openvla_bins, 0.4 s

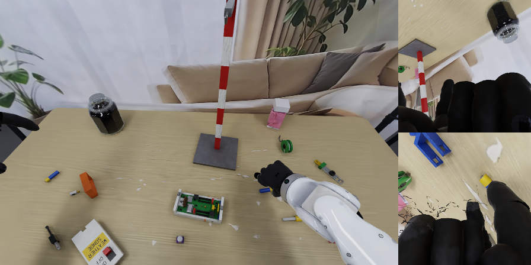R 247 181 609, 1 68 74, 17 73 -67, 23, tips 11 -132 201, 19 -154 191, -4 -128 129, 4 -129 100, 23 -132 101. L -387 26 370, 42 55 72, 24 -83 49, 70, tips -43 113 201, -25 202 197, -21 139 96, -6 135 87, 10 128 81. Camera 621, -1 -68 -74

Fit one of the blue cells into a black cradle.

135 135 139 122 131 128 55 128 128 128 128 128 128 128 128 128 128 128 128 128 128 128 128 128 128 128 128 128 198 128 128 128 128 128 128 128 128 128 128 128 128 128 128 128
